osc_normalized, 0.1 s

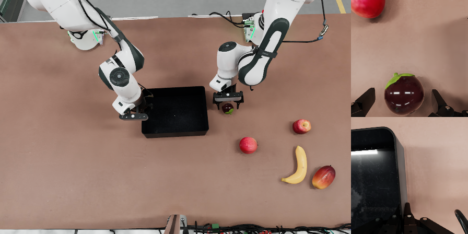R 490 -153 71, 0 5 -100, 0 -100 -5, 5. L 456 282 27, 38 17 -91, -6 -98 -21, 89. Camera 863 31 1046, -34 -2 -94, 0 100 -2

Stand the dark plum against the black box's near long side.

[0.000, 0.000, 0.000, 0.000, 0.000, 0.000, 1.00, -0.002, -0.002, 0.002, 0.000, 0.000, 0.000, -1.00]
